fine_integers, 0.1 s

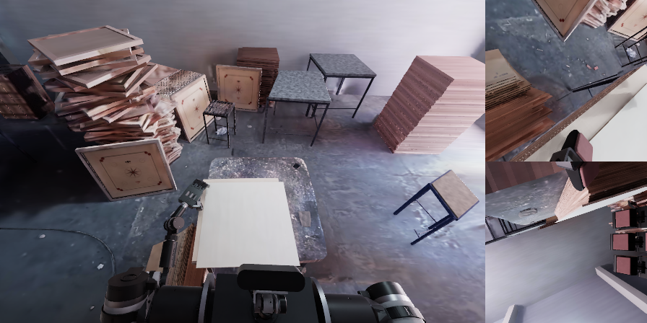R 210 -281 90, 57 66 -49, 42 28 87, 70, tips -30 89 163, -15 163 188, -21 186 164, -17 206 136. L 667 394 99, 21 -78 -59, -90 -39 20, 117, tips -31 -93 162, 54 -218 212, 50 -245 187, 47 -262 154. Camera -63 69 1344, 67 2 -74, 4 -100 1
21020,-28086,8978,10200,22633,13958,7038,-2980,8935,16282,-1502,16276,18770,-2071,18626,16381,-1731,20621,13611,66703,39436,9872,20191,-11867,8549,11730,-3128,-9305,16237,5370,-21829,21198,4958,-24473,18655,4732,-26186,15350

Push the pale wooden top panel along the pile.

21020,-28087,8978,10215,22617,13947,6965,-2997,8921,16299,-1518,16260,18757,-2070,18628,16382,-1735,20618,13608,66789,38922,8624,20198,-11852,8549,11738,-3140,-9304,16227,5313,-21812,21191,4962,-24475,18656,4664,-26164,15345
